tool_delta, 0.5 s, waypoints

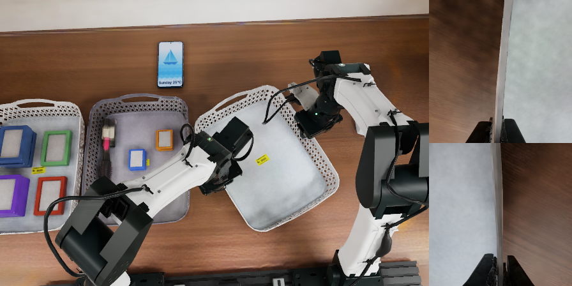R 234 850 357, -12 99 -7, 87 13 48, 4. L 10 852 233, 11 99 7, 87 -13 48, 4. Camera 905, 0 93 36, 100 1 0

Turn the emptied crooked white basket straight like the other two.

R470497500501503523497 L522503500500497525496
